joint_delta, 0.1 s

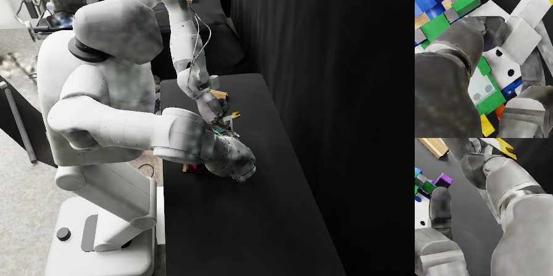R joints 119 -26 -69 84 52 28 -18, 427 -39 216, -21 97 7, 5 -6 100, 20, tips -44 -80 196, -42 -106 196, -24 -78 97, -5 -82 91, 16 -87 80. L joints 131 -14 -55 113 -128 9 -19, 433 39 227, 70 24 -67, 21 -97 -13, 19, tips -43 80 195, -43 108 195, -25 77 99, -5 79 94, 14 83 85. Camera 259 -829 1058, 8 68 -73, 99 -12 0

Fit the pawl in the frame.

R504495496508495501505503t500499500i500501500l500500500 L500500500500500500500481
